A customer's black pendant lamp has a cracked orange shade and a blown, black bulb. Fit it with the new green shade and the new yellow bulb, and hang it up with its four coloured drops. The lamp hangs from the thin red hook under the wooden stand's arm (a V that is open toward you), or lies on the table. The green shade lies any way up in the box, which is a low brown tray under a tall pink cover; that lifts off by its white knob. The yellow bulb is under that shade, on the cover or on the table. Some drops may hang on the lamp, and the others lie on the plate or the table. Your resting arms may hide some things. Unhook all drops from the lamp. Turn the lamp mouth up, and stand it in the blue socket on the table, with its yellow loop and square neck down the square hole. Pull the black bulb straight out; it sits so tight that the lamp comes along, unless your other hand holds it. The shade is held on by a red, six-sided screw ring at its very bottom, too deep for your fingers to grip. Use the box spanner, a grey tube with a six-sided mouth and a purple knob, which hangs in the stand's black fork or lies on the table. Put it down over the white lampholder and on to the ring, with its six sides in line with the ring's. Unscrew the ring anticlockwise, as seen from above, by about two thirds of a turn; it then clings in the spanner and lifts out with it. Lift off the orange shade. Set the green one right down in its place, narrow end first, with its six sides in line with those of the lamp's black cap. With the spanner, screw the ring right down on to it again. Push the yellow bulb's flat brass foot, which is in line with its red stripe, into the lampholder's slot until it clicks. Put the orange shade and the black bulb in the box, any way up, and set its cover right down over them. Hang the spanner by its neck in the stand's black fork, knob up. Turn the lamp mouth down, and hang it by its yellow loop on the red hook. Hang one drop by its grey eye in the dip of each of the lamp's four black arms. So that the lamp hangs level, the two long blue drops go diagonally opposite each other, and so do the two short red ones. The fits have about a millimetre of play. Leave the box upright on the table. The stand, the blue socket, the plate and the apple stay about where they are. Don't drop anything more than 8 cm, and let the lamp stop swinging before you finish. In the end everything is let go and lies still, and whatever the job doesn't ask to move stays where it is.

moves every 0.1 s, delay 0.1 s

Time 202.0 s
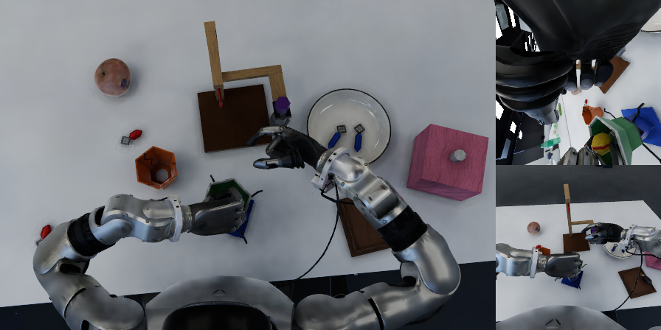C575 R507684304405511471522460411038e571672255 L494702287513580559596504474035e428686261

hold
hold
hold
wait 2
R508494499 L498493495
R516488497 L497486489
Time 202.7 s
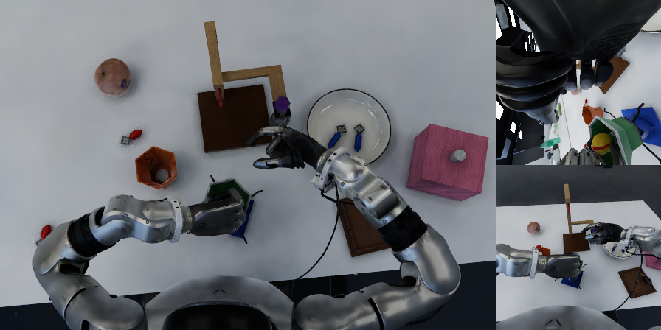C575 R507683304405511471522460411038e571671255 L494702287512580559596505474035e428686261

R526479495 L498482487496499498500
R530474493 L500484489492497496500
R525477494 L504485492479491492500
R518482496 L508484494468485488500
R509490498 L506484504457480485511
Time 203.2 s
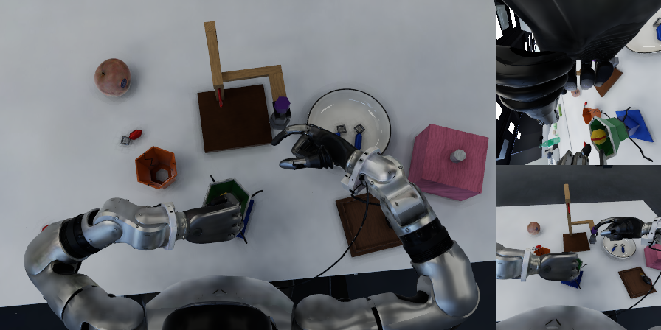C575 R517676302405513471521460411038e573665249 L493697282512584553597501477035e427682261

R504494499 L501486513452477483511
R501497500 L491490522447475484513
R501498500 L484493526445475484510
R501498500 L476499530443475485514
R501498500 L472503531443476486511
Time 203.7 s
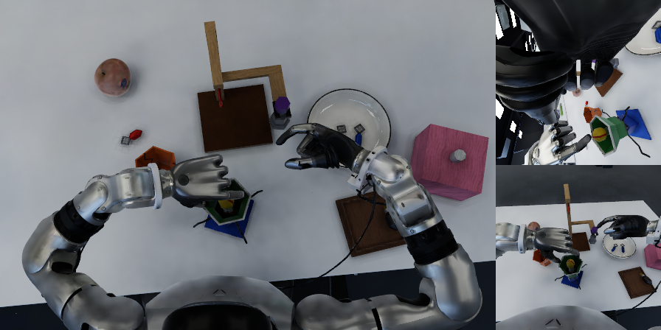C575 R519674301405512471522460411038e574664248 L491692289528595485594477526053e426681262

L473513528449478488513
L476519523455480489510
L488527512466485491507
L498530505475487492500
L509529497484492495500
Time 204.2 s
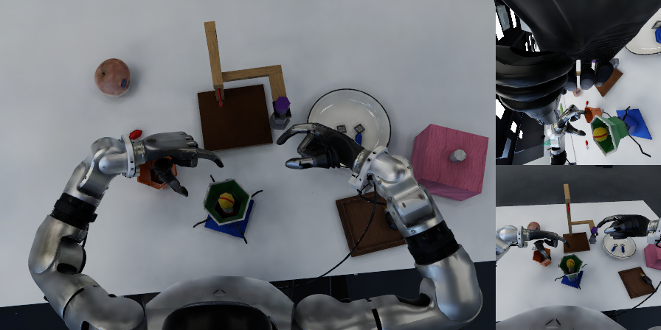C575 R519674301405512471522460411038e574664247 L482702297553561441577495563068e428685261

L514526494490494496500
L514521493496496498500e508516493
L512518493498498500500
L508507497
L504500501
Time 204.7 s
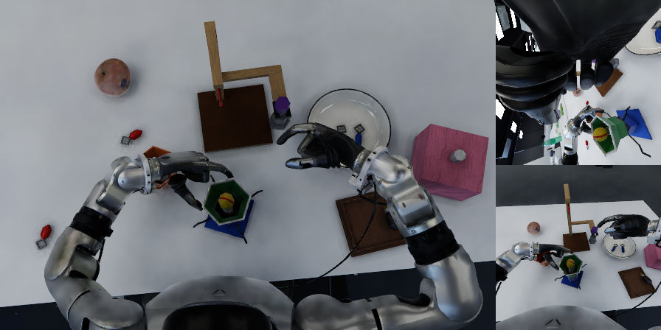C575 R519674301405512471522460411038e574664247 L487713294559550437573501569068e431692258

L502498501
L502497501
L502497501
L502497501
L501497501
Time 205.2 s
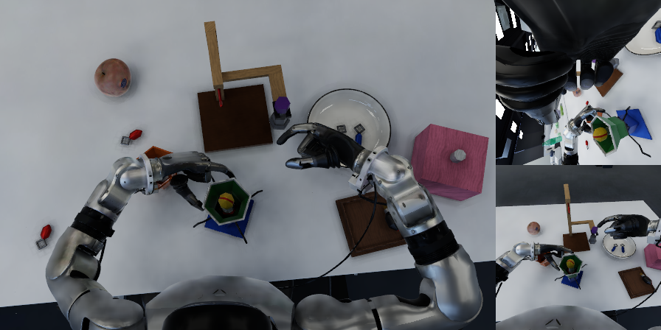C575 R519674301405512471522460411038e574664247 L487713294559551437573501569068e431692258

L501498501
L501498501
hold
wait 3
L504503494
L507507488
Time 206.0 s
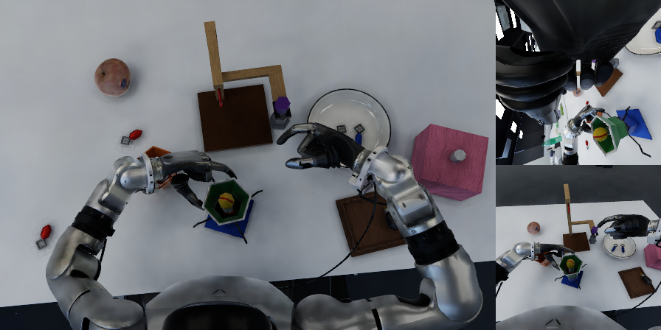C575 R519674301405512471522460411038e574664247 L488713294559551437573500569068e431693258

L509510486
L509511488
L506507493
L502505495
L500503497499500501473
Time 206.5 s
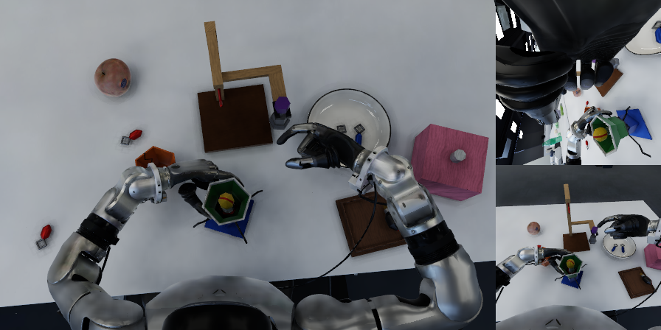C575 R519674301405512471522460411038e574664247 L491715290560551438573499569068e431694256

L500503498499500501473
L499503498499500501489
L499503498499500500493
L499503498499500500493
L499503498499501501493
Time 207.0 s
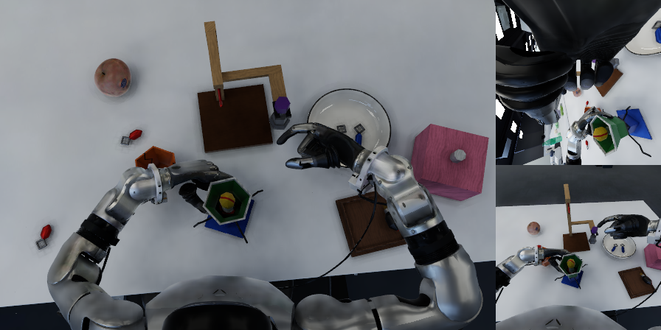C575 R519674301405512471522460411038e574664247 L491715290560550438572499569053e431694256

L499503499
L499502499
L500502499
L500502499
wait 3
L500494499
L500487499
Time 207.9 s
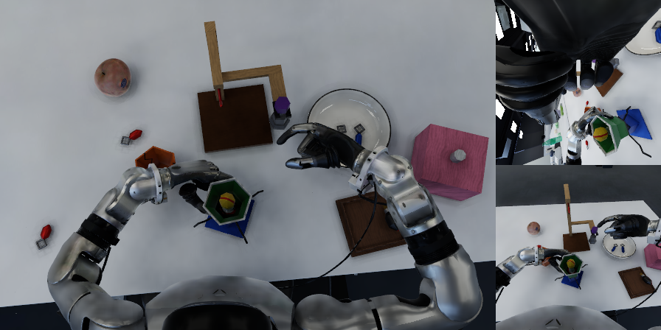C575 R519674301405511471522460411038e574664247 L491715290559550437573500569053e431694256

L499480499
L501474501502500498490
L503468503504499496490
L504467504504499495490
L503468504504499496490
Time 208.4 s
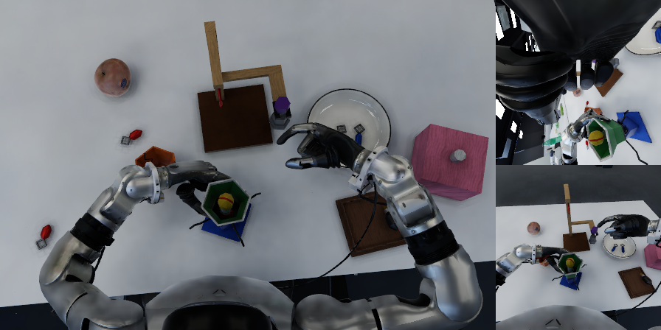C575 R519674301405511471522460411038e574664247 L490710288557550435573505568053e429692256

L503468504504499496490
L502467503504500496490
L503467503505500495490
L502460503512501490490
L501453502520503485490
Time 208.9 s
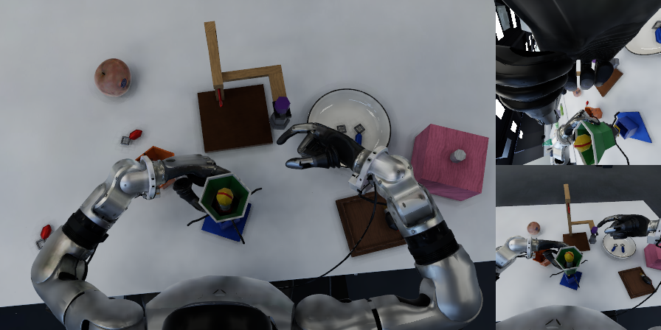C575 R519674301405511471522460411038e574664247 L490701289558550436573503568053e427689257

L504449499533506477490
L508450494542508471490
R500511506497498508500 L507453492545508472490
R500522512493497516500 L505453492544508474490
R493534509491495528515 L500459496533505481490
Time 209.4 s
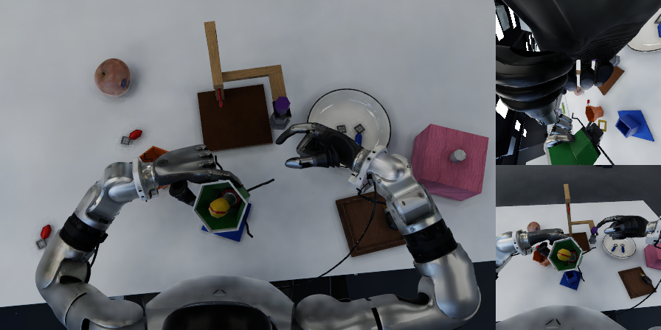C575 R519676302405504469527459413038e573667248 L493684287568557455573452549053e428690256

R486538502491494536515 L497465499523503486490
R476530486486490544518 L496475500513501491490
R470519475482487548513 L498483501507500493490
R468509467478484546513 L499489500504500495490
R469505465476483543510 L499490501503500495490
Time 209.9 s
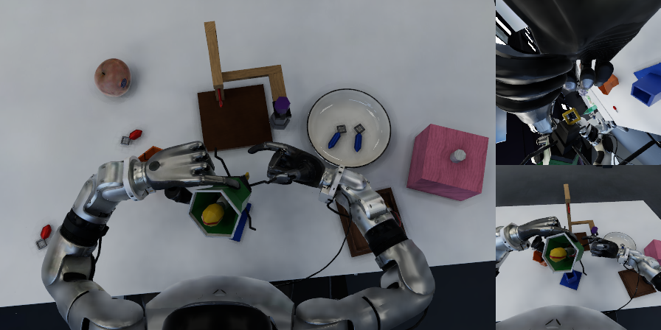C575 R510690298427442465561466429062e567689251 L493676286573559465568434533053e429691258

R473499469480485534506 L499490501503500496490
R475494471484488528500 L499490501503499496490
R480491477488491521500e484521487 L499492500502500496490
R484490481490492519500 L499495499
R490492488494494511500 L500497498
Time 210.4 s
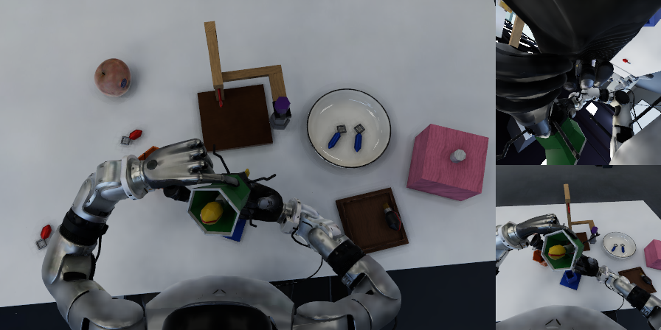C575 R500690287467408478583482448068e558702247 L493674286575557467566431531053e429691258

R494494493498496505500
R496496495499497502500
R496498495499497502500
R497498495499497502500
R497498495500498502500
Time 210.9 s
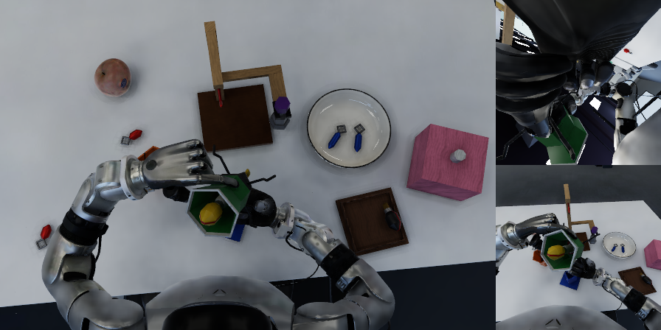C575 R499689286473406480586486450068e557704246 L492673286576557467565431531053e429691258

R497498495
R498499497
R498499498
R499500499
hold
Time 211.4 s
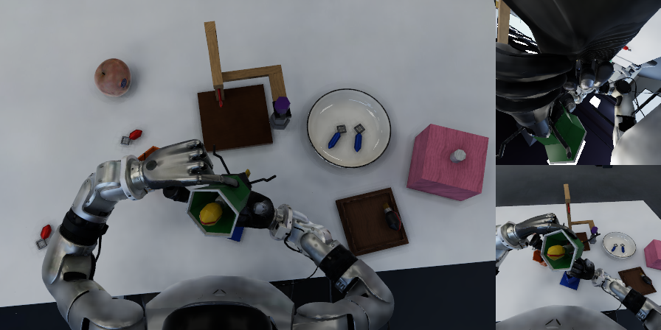C575 R499688285475405480587487452068e556704246 L493673286576556467565431531053e429691258

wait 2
R498492498
R496484497
R496478496501499501500 L500500500500500501504
R497476497
R497480497
R497482498e498502496
